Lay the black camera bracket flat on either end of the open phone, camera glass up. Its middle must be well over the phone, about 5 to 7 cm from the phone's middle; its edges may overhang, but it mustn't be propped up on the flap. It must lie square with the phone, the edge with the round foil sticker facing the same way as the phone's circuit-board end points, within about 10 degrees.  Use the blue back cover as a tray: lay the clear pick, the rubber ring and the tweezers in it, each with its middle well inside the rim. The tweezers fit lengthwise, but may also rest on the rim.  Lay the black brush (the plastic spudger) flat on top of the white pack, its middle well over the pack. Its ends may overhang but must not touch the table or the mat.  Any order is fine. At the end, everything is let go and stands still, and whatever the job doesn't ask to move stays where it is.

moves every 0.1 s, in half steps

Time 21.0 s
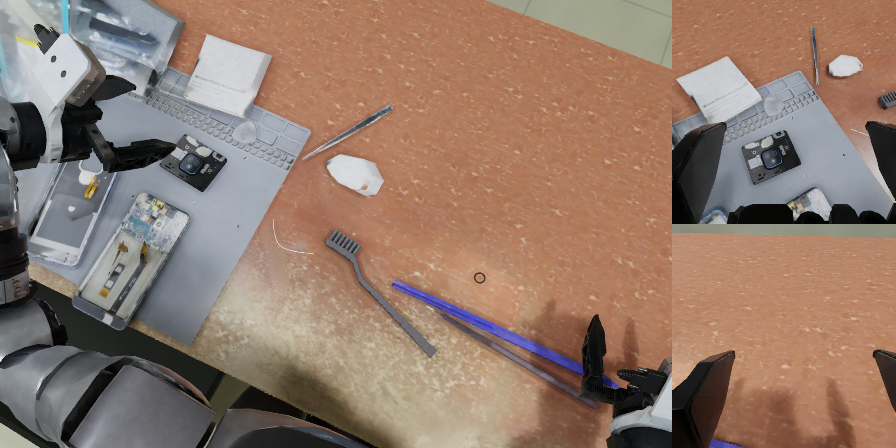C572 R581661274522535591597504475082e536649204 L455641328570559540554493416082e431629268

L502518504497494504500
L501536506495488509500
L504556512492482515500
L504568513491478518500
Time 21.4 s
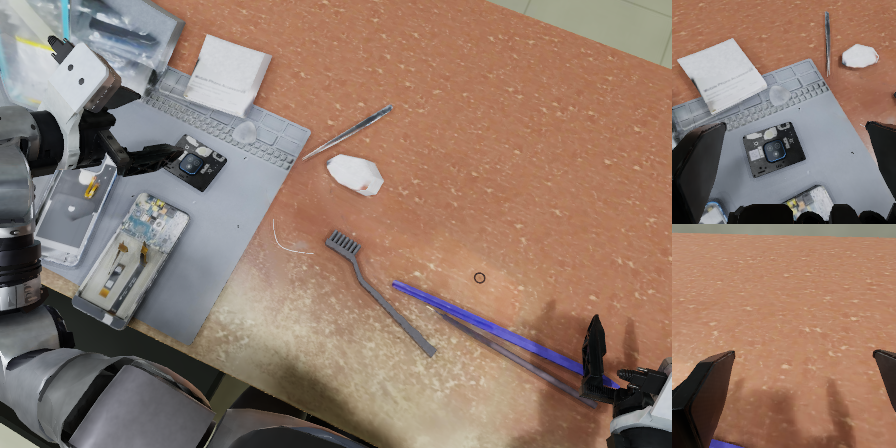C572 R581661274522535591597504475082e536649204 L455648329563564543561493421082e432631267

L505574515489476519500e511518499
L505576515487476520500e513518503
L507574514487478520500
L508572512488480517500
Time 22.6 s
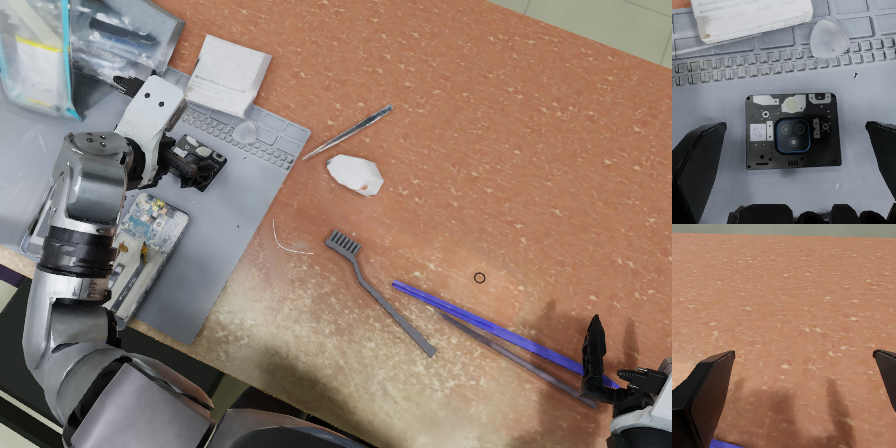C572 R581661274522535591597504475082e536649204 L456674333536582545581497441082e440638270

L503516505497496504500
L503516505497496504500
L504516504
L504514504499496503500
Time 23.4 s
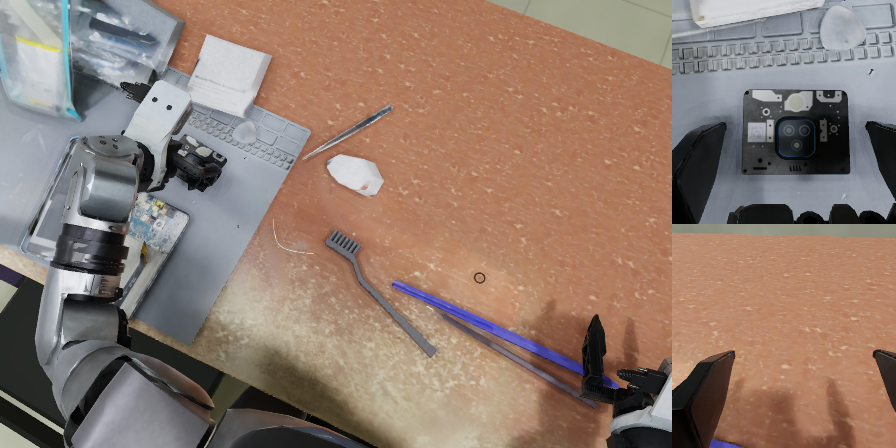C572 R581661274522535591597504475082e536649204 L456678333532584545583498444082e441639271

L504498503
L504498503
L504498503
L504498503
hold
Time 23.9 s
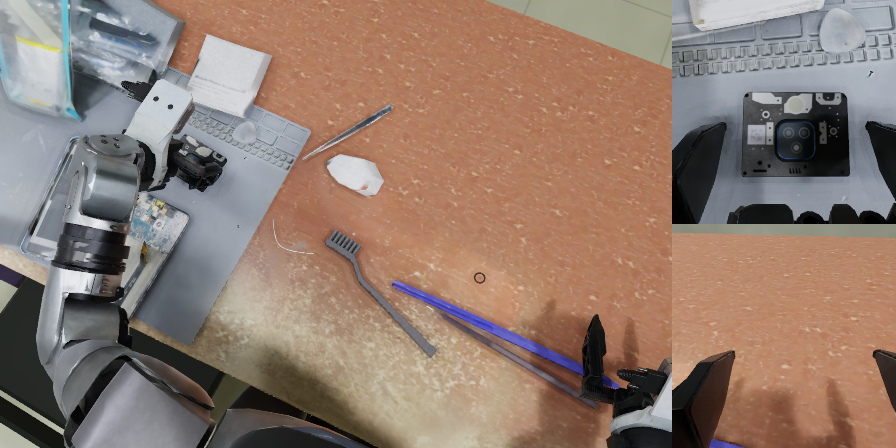C572 R581661274522535591597504475082e536649204 L457677334532584545583498444082e442639271

hold
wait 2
L498510496
L498522492
L496526493
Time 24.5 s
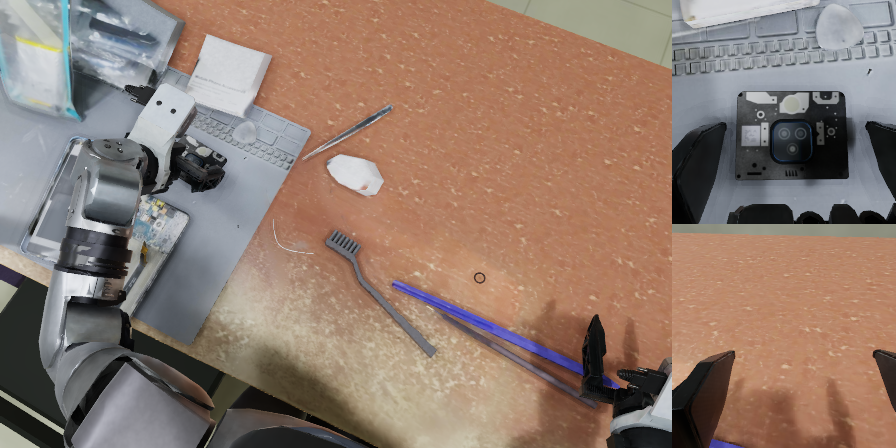C572 R581661274522535591597504475082e536649204 L457679333533583545583498444082e442640270

L493526495
L492524497
L494524496
L495520494
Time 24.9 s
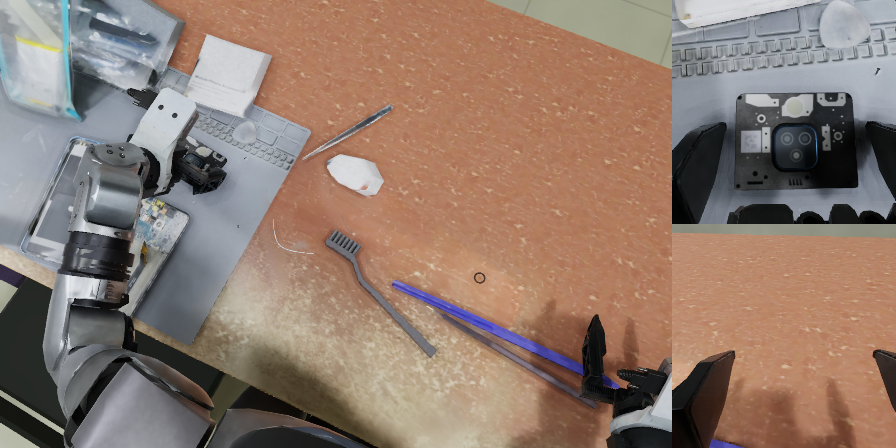C572 R581661274522535591597504475082e536649204 L457681334534582547582499443082e443641270

L493522490495496503500
L491520487493496504478
L491520487493496504478
L487520487493496504487
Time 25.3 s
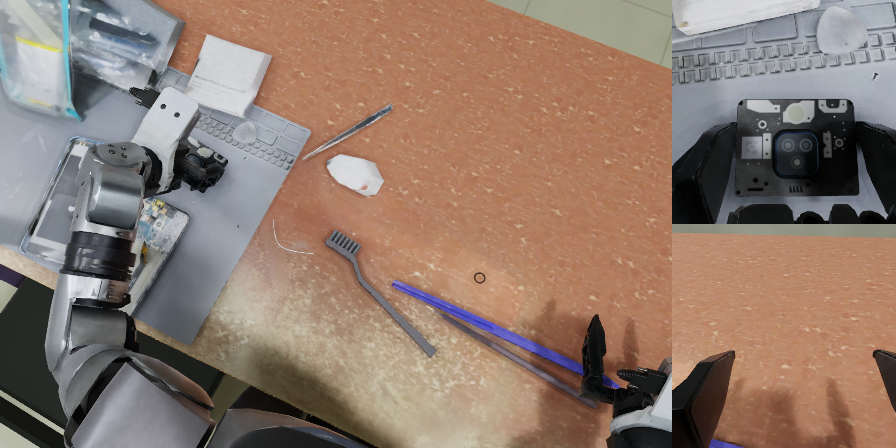C572 R581661274522535591597504475082e536649204 L458681335534581547581499442069e443641270

L487520487493496504491
L488520486493496504491
L489518487493496504491
L488508490493496504490
L490498494493496504490
L489478492493496504490
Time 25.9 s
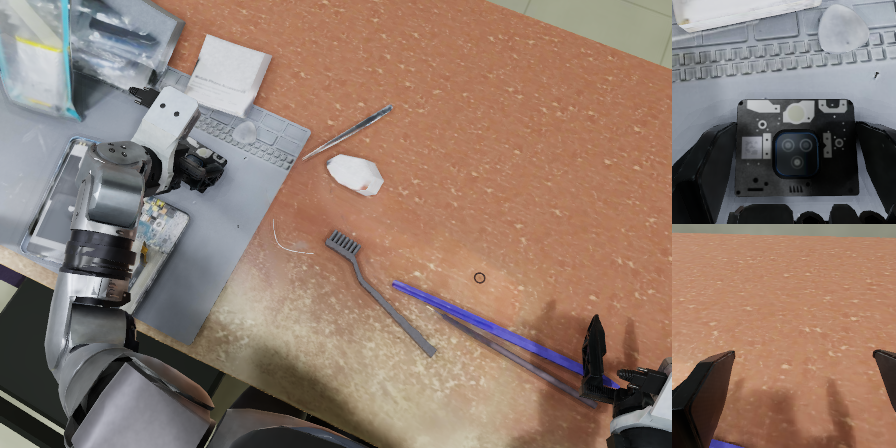C572 R581661274522535591597504475082e536649204 L457681334533582546582499443069e443641270

L490458494495498503490
L499462498
L502474504
L504488503
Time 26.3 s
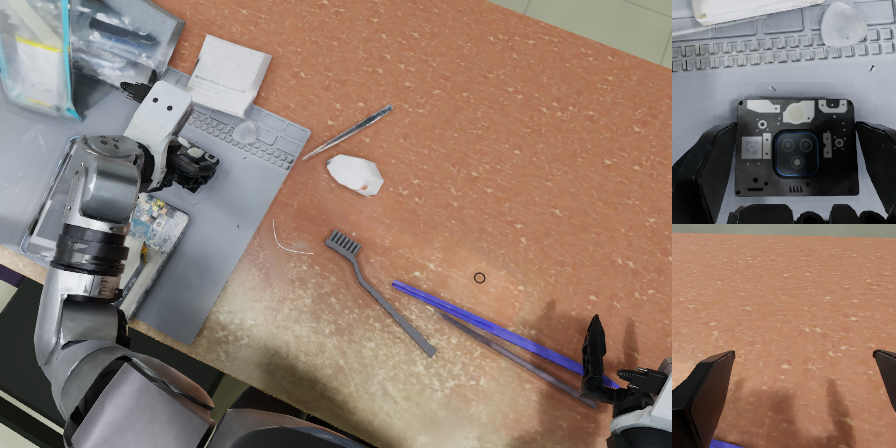C572 R581661274522535591597504475082e536649204 L456677333530584544583499444069e441639271

L503488505
L503488505
L503490505
L503492505
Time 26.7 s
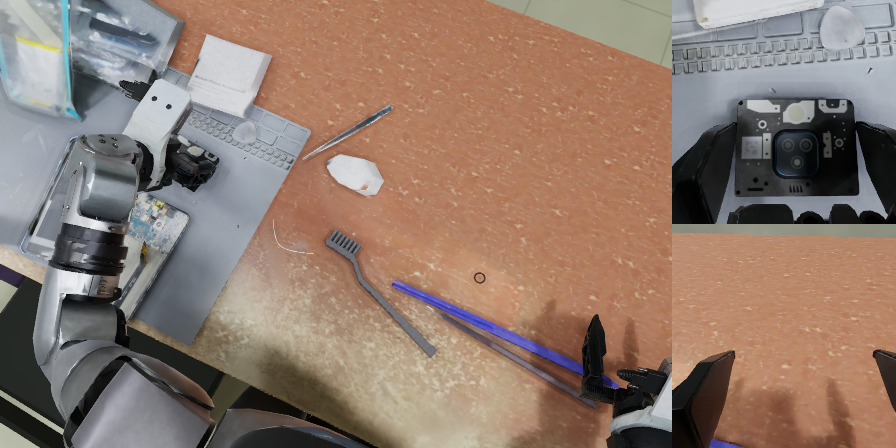C572 R581661274522535591597504475082e536649204 L456677333531584544583499444069e441639271

L502494504
L501496502
hold
hold
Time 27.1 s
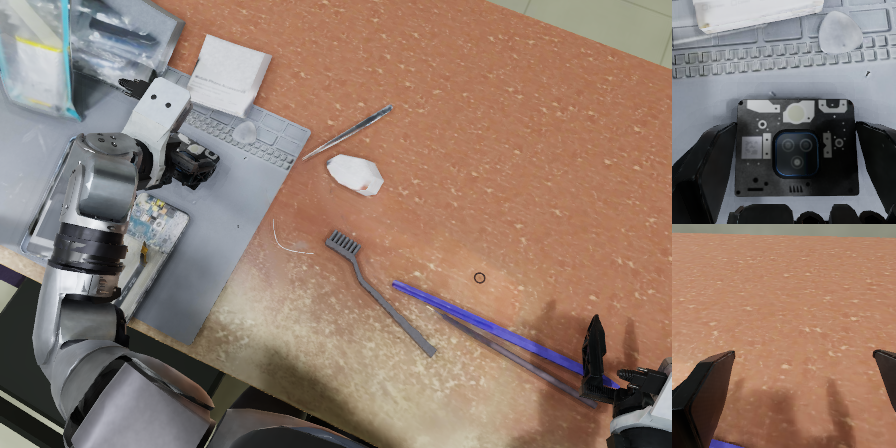C572 R581661274522535591597504475082e536649204 L456676333532584545583499444069e441639271

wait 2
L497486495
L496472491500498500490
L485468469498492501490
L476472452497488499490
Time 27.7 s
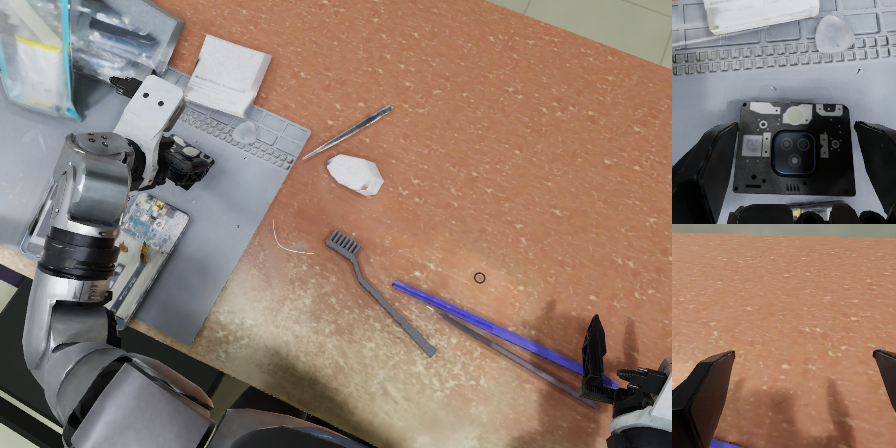C572 R581661274522535591597504475082e536649204 L454671331530584546584500445064e439638269

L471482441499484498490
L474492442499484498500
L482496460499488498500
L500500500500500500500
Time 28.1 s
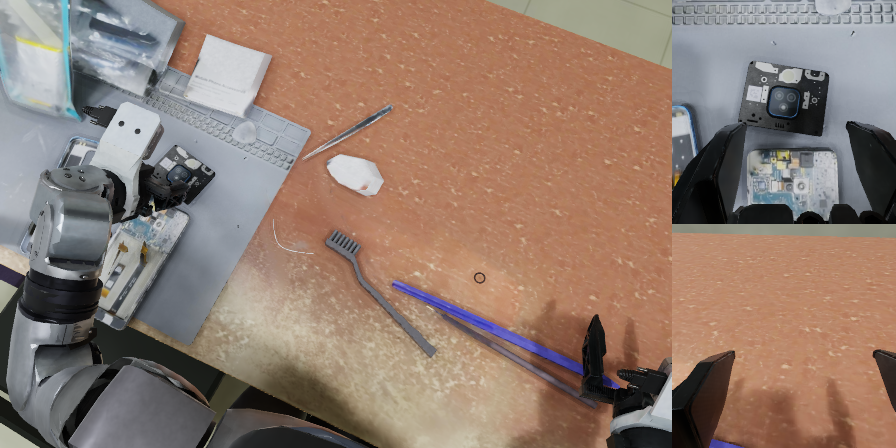C572 R581661274522535591597504475082e536649204 L451669323528583548587499451058e436639262

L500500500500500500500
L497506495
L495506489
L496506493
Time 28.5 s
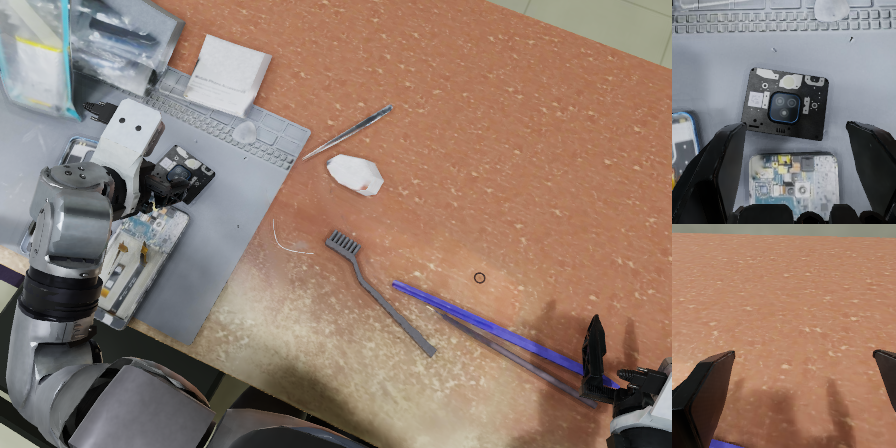C572 R581661274522535591597504475082e536649204 L451668323528583548587500450058e436639263

L496508493
L496508493
L499518503496506500524
L502524513496512500524
